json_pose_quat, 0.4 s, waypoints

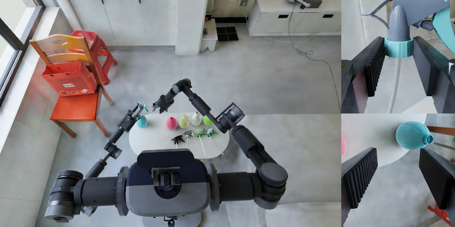R 566 71 269, 7 40 -92, 15 90 40, 44. L 587 191 286, 83 -56 -6, -56 -83 1, 30. Camera -91 -18 1497, 46 0 -89, -4 -100 -1
{"right": {"position": [0.566, 0.071, 0.269], "rotation": [0.021, 0.082, 0.975, 0.204], "gripper": 0.044}, "left": {"position": [0.587, 0.191, 0.286], "rotation": [0.203, 0.697, -0.210, 0.655], "gripper": 0.030}}

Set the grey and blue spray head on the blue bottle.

{"right": {"gripper": 0.047}, "left": {"position": [0.584, 0.195, 0.269], "rotation": [0.202, 0.698, -0.211, 0.654], "gripper": 0.013}}
